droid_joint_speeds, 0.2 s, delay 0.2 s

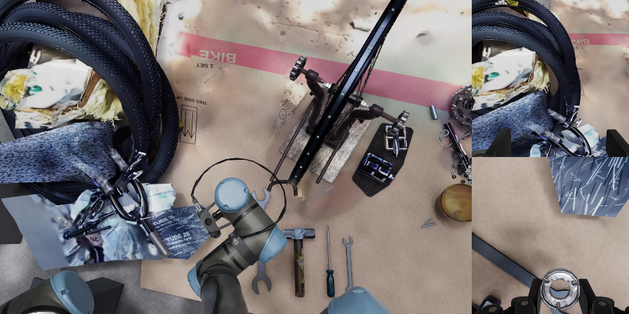R joints -36 -128 -116 -27 98 -85, 388 -9 208, -13 9 -99, 66 76 -1, 37. L joints -47 -53 -110 -86 71 39, 375 434 752, 49 -1 -87, 0 -100 1, 87. Camera 381 -141 1217, 17 17 -97, 26 -96 -12

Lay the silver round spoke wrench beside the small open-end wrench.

[0.05, 0.40, -0.56, 0.14, 0.02, -0.22, 1.00, 0.00, 0.00, 0.00, 0.00, 0.00, 0.00, 0.00]
